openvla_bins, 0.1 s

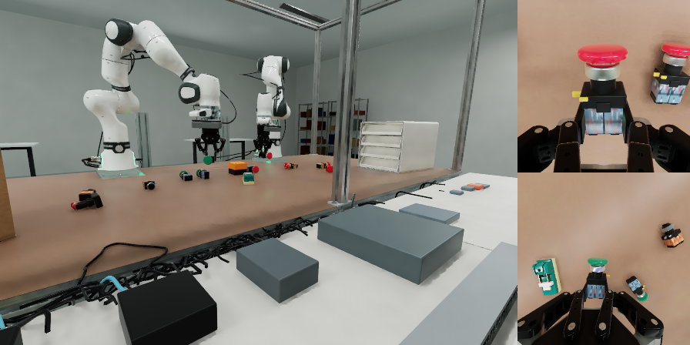R -215 -65 1139, -1 98 21, -100 -1 0, 36. L 25 -107 1496, -2 98 17, -76 10 -64, 36. Camera 245, 1 -99 -17

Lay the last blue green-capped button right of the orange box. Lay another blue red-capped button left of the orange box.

127 125 147 127 114 126 1 128 137 129 129 129 128 0
